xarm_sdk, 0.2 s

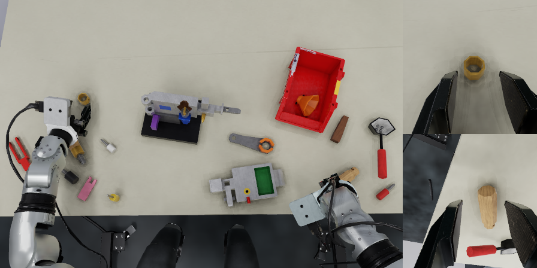R 230 -277 54, 13 -18 -97, 87 48 2, 41. L 393 302 36, 86 -5 -50, -6 -100 1, 40. Camera 137 -6 823, 26 2 -97, 8 -100 0
right.set_servo_cartesian([229.7, -277.4, 53.8, 178.6, 12.9, 118.7])
right.set_gripper_position(424)
left.set_servo_cartesian([393.2, 301.9, 35.5, 179.4, -60.1, -2.8])
left.set_gripper_position(420)

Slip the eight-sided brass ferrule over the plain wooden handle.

right.set_servo_cartesian([233.2, -284.1, 49.5, 179.8, 19.5, 122.8])
right.set_gripper_position(430)
left.set_servo_cartesian([393.9, 304.6, 38.9, 179.7, -60.4, -2.7])
left.set_gripper_position(429)
